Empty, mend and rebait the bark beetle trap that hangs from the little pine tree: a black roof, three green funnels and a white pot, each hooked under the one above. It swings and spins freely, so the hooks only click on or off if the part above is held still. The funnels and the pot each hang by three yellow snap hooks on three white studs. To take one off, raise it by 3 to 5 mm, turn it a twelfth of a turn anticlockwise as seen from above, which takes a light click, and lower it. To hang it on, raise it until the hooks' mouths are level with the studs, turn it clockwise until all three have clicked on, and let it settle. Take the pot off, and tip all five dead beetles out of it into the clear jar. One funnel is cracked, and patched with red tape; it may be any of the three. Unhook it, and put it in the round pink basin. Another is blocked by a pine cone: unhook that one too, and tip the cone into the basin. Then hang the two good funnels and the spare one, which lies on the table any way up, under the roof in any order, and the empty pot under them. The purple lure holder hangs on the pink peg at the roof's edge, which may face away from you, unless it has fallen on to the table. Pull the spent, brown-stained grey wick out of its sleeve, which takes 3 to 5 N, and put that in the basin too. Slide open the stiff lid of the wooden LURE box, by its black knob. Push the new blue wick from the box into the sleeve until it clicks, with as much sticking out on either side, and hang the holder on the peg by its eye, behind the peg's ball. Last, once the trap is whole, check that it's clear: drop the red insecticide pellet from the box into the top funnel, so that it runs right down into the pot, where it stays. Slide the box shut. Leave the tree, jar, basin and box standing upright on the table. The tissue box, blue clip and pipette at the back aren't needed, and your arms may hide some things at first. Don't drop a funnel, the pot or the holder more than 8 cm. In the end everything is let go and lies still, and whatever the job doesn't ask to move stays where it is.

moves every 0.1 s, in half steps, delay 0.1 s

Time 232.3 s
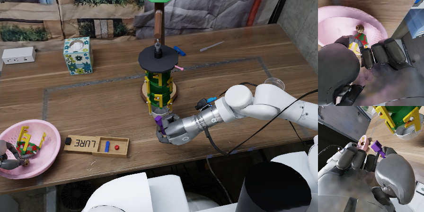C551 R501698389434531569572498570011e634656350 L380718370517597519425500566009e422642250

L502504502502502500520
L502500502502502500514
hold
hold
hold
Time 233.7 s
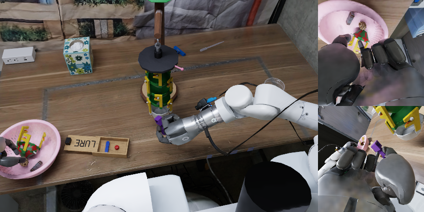C551 R501698389434531569572498570011e634656350 L381712370517596521424500565024e423641248

L565492512507486495500
L568502515507488495500
L570506517509484496500
L580510519509484494500
L581510521509484494500
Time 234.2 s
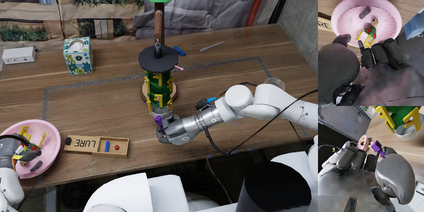C551 R501698389434531569572498570011e634656350 L395710374515594530415497553024e430646242

L581510523511482494500
L581510521509484494500
L581514521509484494500
L581514523511482494500
L581518523510484492500
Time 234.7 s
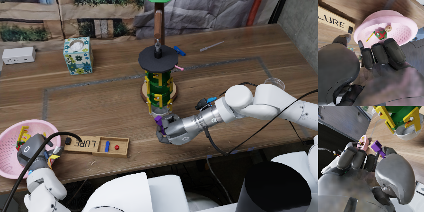C551 R501698389434531569572498570011e634656350 L411713378511591540408495538024e438656242

L583520524510484492496
L579520525511482494500
L583522526512484492500
L583524526510484492500e552556536
L579524525509482494500e558554539
